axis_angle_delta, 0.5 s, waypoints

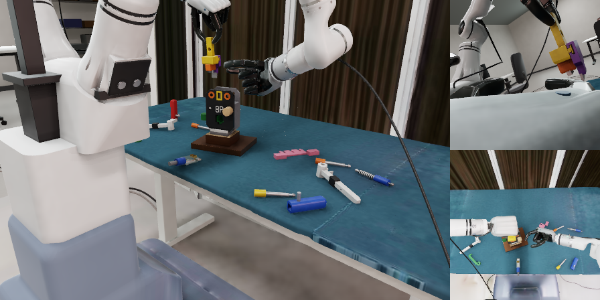R 370 -44 264, -43 86 28, 77 51 -38, 46, tips -12 93 127, -26 129 150, -24 69 86, -40 74 73, -55 78 62. L 396 46 322, 3 -3 -100, 7 -100 3, 17, tips -13 97 116, 3 116 149, 10 72 83, 28 75 80, 45 79 71. Camera -314 -648 377, 70 63 -35, 67 -74 0

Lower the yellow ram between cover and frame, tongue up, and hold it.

right position: 0.7 -1.2 0.1; rotation: 0.42 0.77 -0.47 18.1; gripper: 4.6; thumb: 0.0 0.1 -0.1; index: 0.0 0.0 0.0
left position: 6.1 1.0 -2.8; rotation: 0.23 0.23 0.94 13.8; gripper: 0.0; index: 0.0 0.0 0.0
